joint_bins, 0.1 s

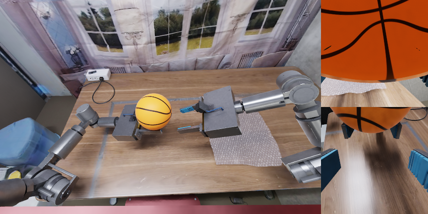R joints 146 -73 53 97 -103 78 -23, 320 -74 218, 15 80 -58, 98 -18 0, 74. L joints -110 -93 112 -67 -112 81 96, 331 7 194, -17 -94 29, -98 18 0, 74. Torso joints 182. Base. Head 0 52. Camera 60 1 620, 62 1 -78, 0 -100 -1

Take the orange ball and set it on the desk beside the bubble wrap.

128 128 128 128 128 128 128 255 128 128 128 128 128 128 128 255 128 128 124 127 128 128
